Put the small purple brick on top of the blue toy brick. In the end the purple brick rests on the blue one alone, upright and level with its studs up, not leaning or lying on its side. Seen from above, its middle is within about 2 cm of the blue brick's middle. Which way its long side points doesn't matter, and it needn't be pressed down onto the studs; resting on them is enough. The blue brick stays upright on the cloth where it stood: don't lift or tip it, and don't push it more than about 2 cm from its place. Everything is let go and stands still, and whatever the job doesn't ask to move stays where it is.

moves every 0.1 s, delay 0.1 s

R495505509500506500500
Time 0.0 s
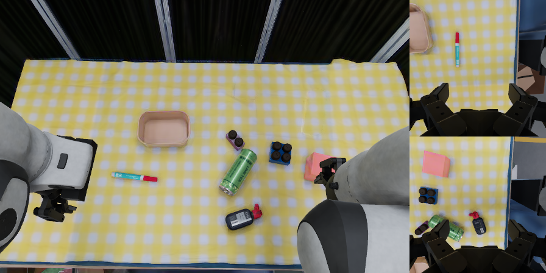C569 R559644267501600499496499400085e552557150 L436640278498600501491501400085e428558159

R490511518500513500500
R484518530500517500500
R479525538499517501500
R479526539498515501500
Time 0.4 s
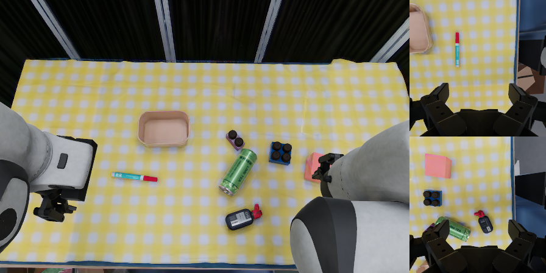C569 R557645271502600502485502401085e552556153 L436640278498600501491501400085e428558159

R480528542497515501500
R480528543497516501500
R479528544498516501500
R478529544498515501500
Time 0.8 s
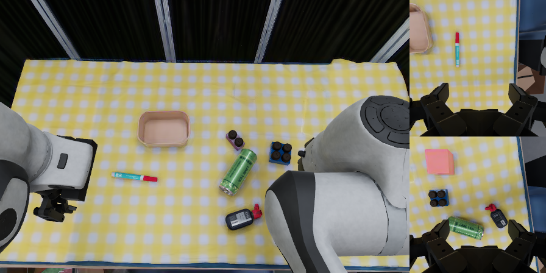C569 R552652281502600501471502404085e551552167 L436640278498600501491501400085e428558159

R478530544498515502500
R478530542498515502500
R478531542498516502500
R478532542498516502500
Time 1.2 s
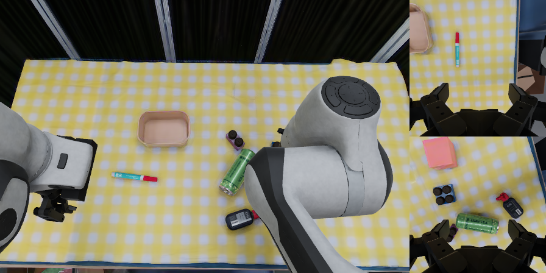C569 R546659293502600501458501409085e551550182 L436640278498600501491501400085e428558159

R479532542499515501500
R480533542499515501500
R481534542499515500500
R483535541499515499500
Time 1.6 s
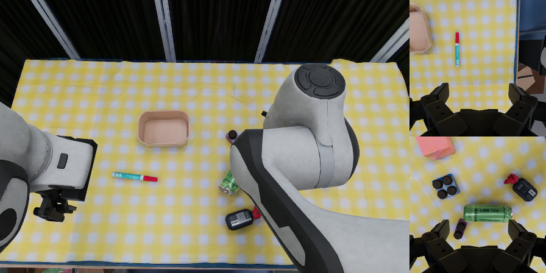C569 R539667303499600500444500417085e552550197 L436640278498600501491501400085e428558159

R484537541499514499500
R483538540499514499500
R483539539499514499500
R482540538499514499500
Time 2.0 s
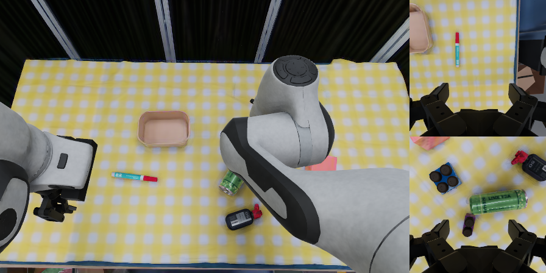C569 R535676313499600500432500427085e552554212 L436640278498600501491501400085e428558159

R483538535500513499500
R485535531500511499500
R489530526500510499500
R494522519500507499500
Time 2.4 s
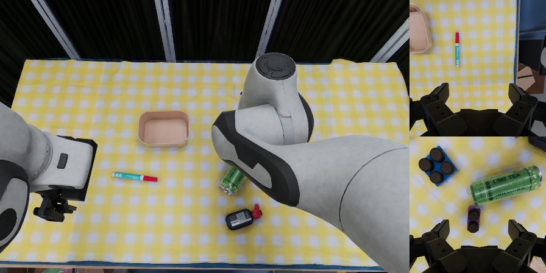C569 R530686321498600500423498436085e553559224 L436640278498600501491501400085e428558159

R496518517500504498500
R497516515501502498500
R497515514
R497515512
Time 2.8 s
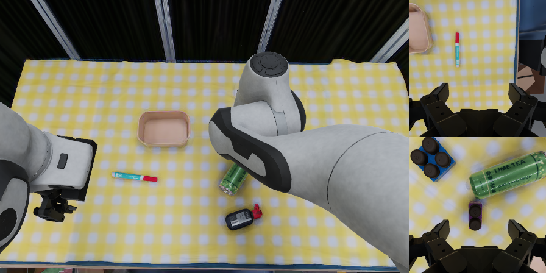C569 R528690325498600499420498440085e552562229 L436640278498600501491501400085e428558159

R498515511
R498515511
R498515512500501498500
R498514511
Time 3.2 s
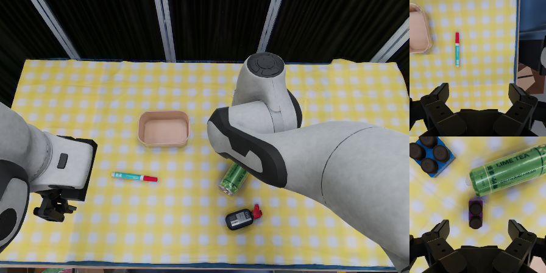C569 R527692327498600499420498440085e552564232 L436640278498600501491501400085e428558159

R499512510
R500510508
R501508506
R501507505501501497500
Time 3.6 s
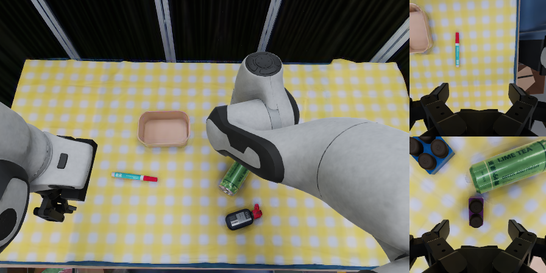C569 R527694328497600499420497440085e552565234 L436640278498600501491501400085e428558159

R501507504501501497500
R500506504
R500505503
R500503502
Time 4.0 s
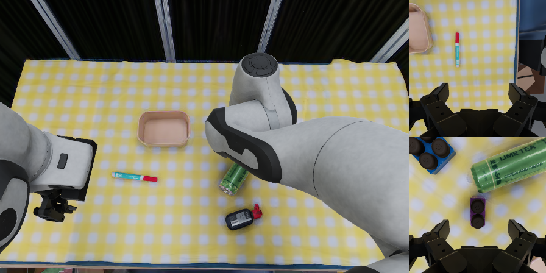C569 R527695329500600500419499441085e551566234 L436640278498600501491501400085e428558159

R501501501
hold
hold
hold
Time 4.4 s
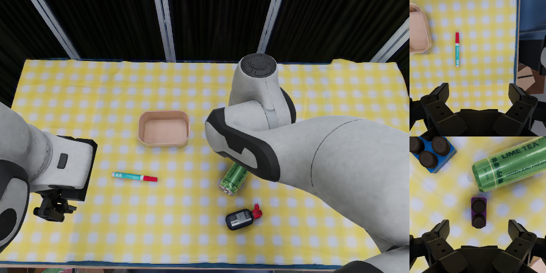C569 R527696330500600500419500441085e551567236 L436640278498600501491501400085e428558159

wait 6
R500503499
R499507500
R499515500
R499523500
R499531499
R500536499
R500536499
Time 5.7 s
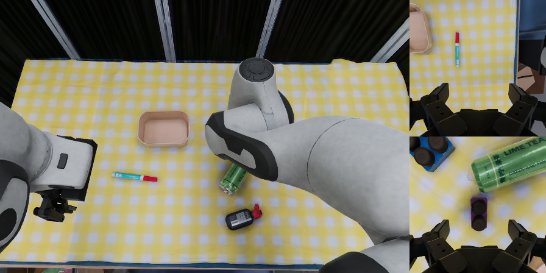C569 R527700330500600500419500441085e551568238 L436640278498600501491501400085e428558159

R500533500
R500526500
R500520501
R500512502
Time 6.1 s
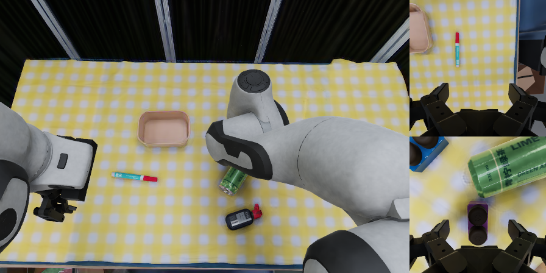C569 R527709329500600500419500441085e551572242 L436640278498600501491501400085e428558159

R500506503
R500503503
R500503503
R501503503
R501503503
R500503503500500500460
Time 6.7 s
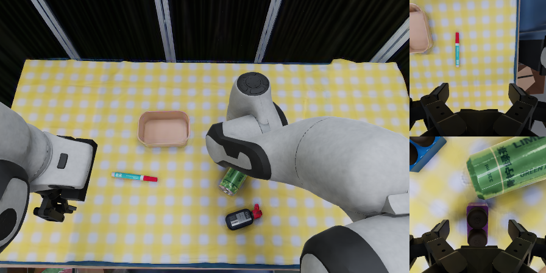C569 R527711329500600500419500441085e551573243 L436640278498600501491501400085e428558159

R500503502500500500460
R499503502500500500460
R500502501500500500460
R500501501500500500460
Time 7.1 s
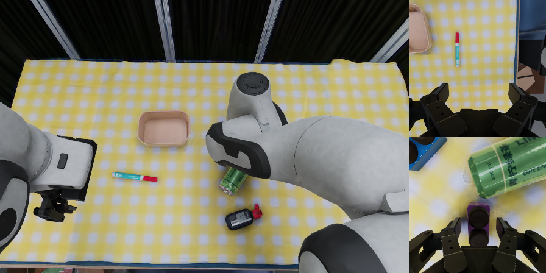C569 R527711330500600500419500441048e550574243 L436640278498600501491501400085e428558159

R500499500500500500460
R500499500500500500470
R500499499499500500470
R500499499499500500470
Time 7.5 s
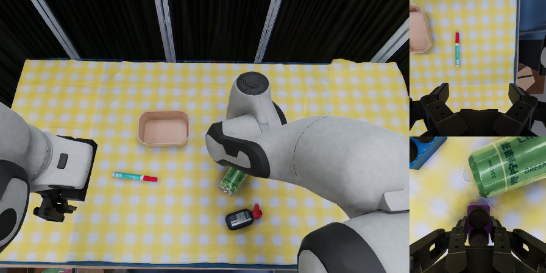C569 R527712330500600500419500441030e550574244 L436640278498600501491501400085e428558159

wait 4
R500491499
R500483499
R500468499500493500490
R500454497500486500490
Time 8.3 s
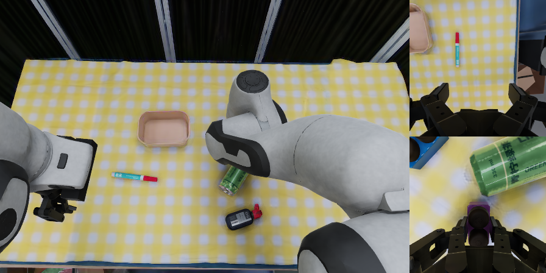C569 R527711331500600500419500441030e550573243 L436640278498600501491501400085e428558159

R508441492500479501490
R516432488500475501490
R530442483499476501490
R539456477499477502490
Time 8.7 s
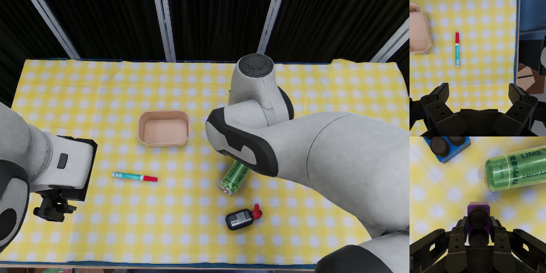C569 R529696332502600500432501427028e552568237 L436640278498600501491501400085e428558159

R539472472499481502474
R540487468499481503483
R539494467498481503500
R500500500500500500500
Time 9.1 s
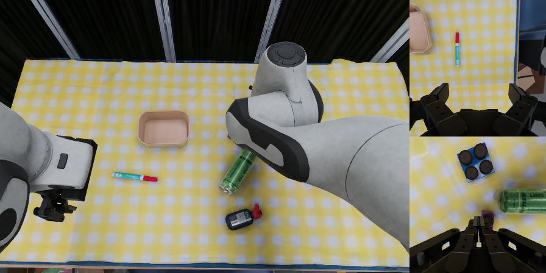C569 R542688329503600500447501415002e556563230 L436640278498600501491501400085e428558159

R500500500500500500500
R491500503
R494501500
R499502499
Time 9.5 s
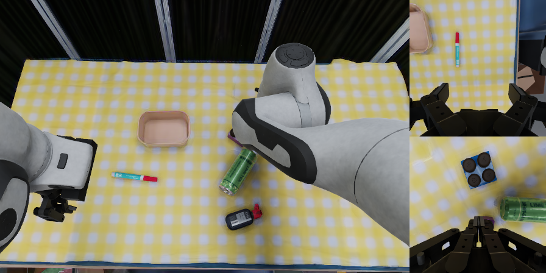C569 R544688329503600500449501414002e556562229 L436640278498600501491501400085e428558159

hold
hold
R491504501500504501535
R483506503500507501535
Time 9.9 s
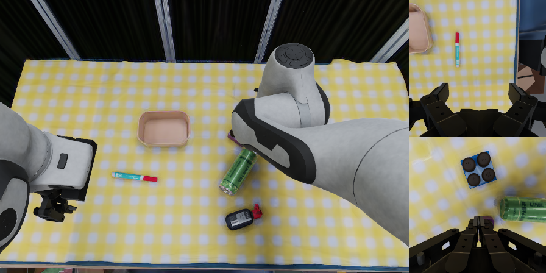C569 R544688329503600500449501414002e556562230 L436640278498600501491501400085e428558159

R474510505500509501540
R470511507500509502540
R471512507500508502540
R477510507500507502533
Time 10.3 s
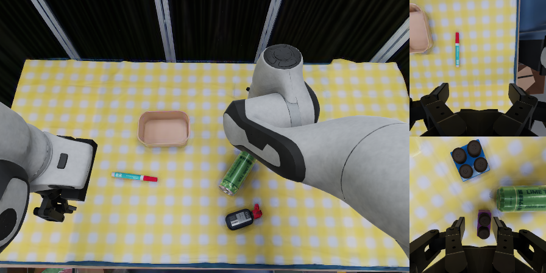C569 R538690329502600499442500419048e555564232 L436640278498600501491501400085e428558159

R483509507501505502531
R487508506501504501518
R489507505501504501510
R490507505501504501500
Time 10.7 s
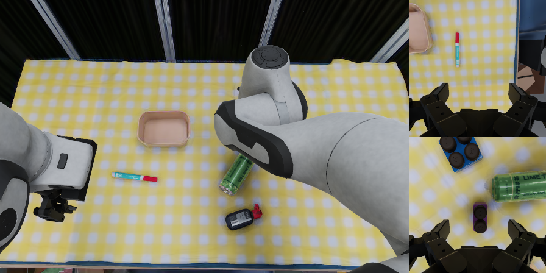C569 R533693331501600498438499422085e554566234 L436640278498600501491501400085e428558159

R490507505502503501500
R491507506502503501500
R492506505502503501500
R494505505
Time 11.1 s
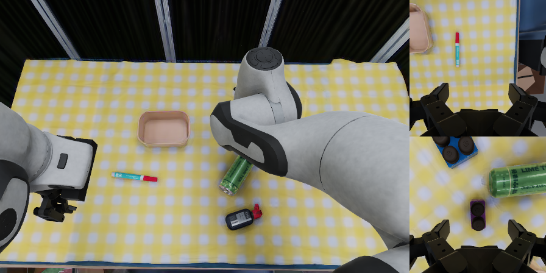C569 R530695331501600498435499424085e553567236 L436640278498600501491501400085e428558159

R497503505
R498501504
R499500504
R499500504
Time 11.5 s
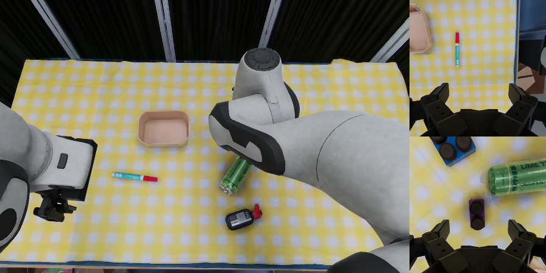C569 R529695331501600498434499425085e553568237 L436640278498600501491501400085e428558159

R499500503
R499501502
R499501501
hold
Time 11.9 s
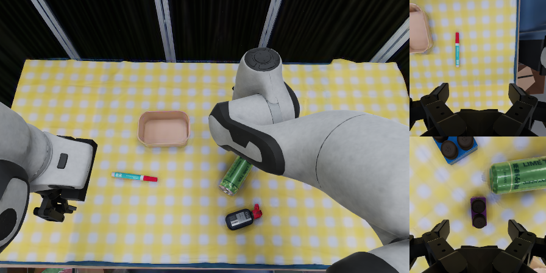C569 R529695332500600499434500425085e553568237 L436640278498600501491501400085e428558159

hold
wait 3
R500504498500498501500
R500508498
R500516498500496501500
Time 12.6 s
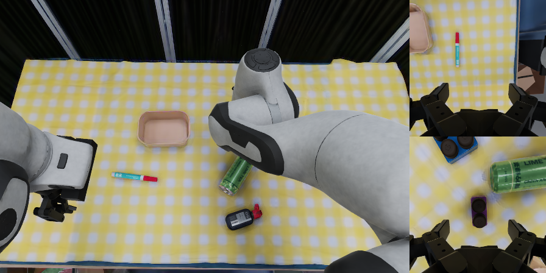C569 R529696333500600500434500425085e552568237 L436640278498600501491501400085e428558159

R500522497500495501500
R501528497499494500500
R502531497499493500500
R503530498500493500500
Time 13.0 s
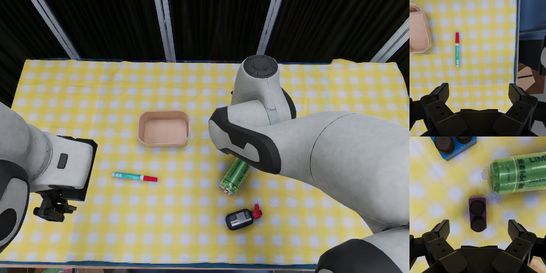C569 R528702332499600499435499424085e552570240 L436640278498600501491501400085e428558159

R502527500500494500500
R503521500500495499500
R502515501500496499500
R502507502501496499500
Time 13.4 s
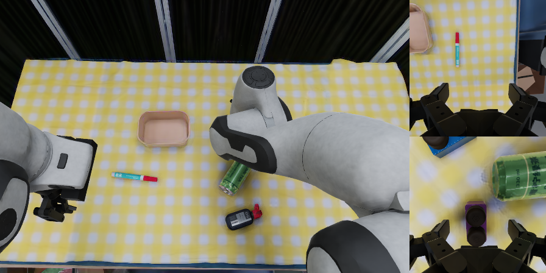C569 R529710331499600499436498423085e552574244 L436640278498600501491501400085e428558159

R502502503501496499500
R502499503501496499500
R502498503500497499500
R502498502500497499500
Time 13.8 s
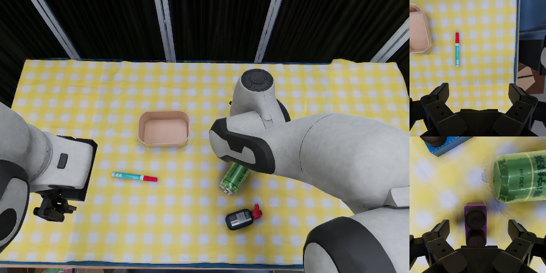C569 R529712331499600499437499422085e552575245 L436640278498600501491501400085e428558159

R502498502500497499500
R502498502500497500460
R502499502500498500460
R501499501500498500460
R501499500500499500460
